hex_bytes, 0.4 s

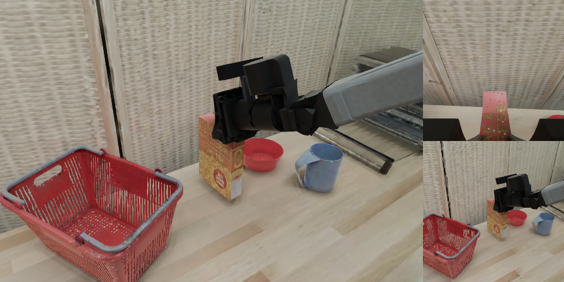R 23 334 587, -55 37 75, 81 1 59, 25. Camera 497, 1 51 86, 100 -1 0

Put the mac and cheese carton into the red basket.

B226937199B67BC746CE9
